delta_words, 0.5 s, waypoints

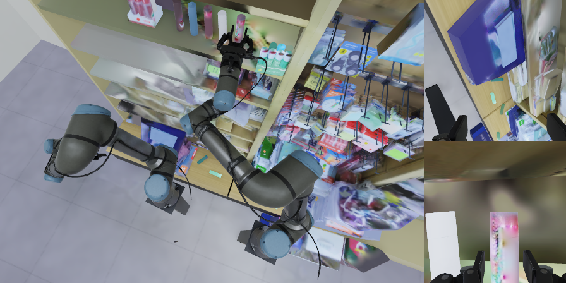R 105 652 722, 22 -17 96, 97 0 -22, 47. L -628 1289 469, 58 77 26, 45 -57 69, 88. Camera 1875, 0 93 37, 100 0 0

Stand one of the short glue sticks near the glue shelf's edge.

R left 26 up 77 near 115 tipnear 22 tipleft 5 open 7 L right 0 open 1
